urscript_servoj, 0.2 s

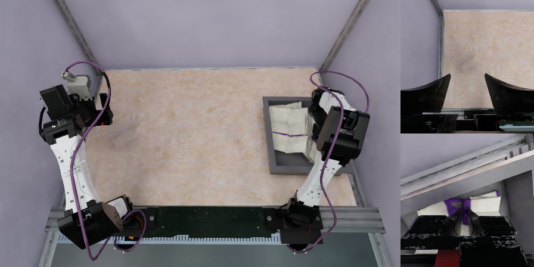R joints -16 116 82 -65 38 96, 308 -475 38, -28 -55 -78, -93 36 8, 11. L joints 25 64 72 -47 20 14, 296 384 266, 80 0 -60, 1 -100 2, 89. Camera -173 7 947, 50 3 -87, 1 -100 -3
servoj([-0.2871, 2.0184, 1.4346, -1.1258, 0.6659, 1.6791]) # right
rq_move(223) # right
servoj([0.4282, 1.1132, 1.2550, -0.8188, 0.3545, 0.2442]) # left
rq_move(1) # left

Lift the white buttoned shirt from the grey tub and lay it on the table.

servoj([-0.2858, 2.0084, 1.4626, -1.1589, 0.6645, 1.6815]) # right
rq_move(255) # right
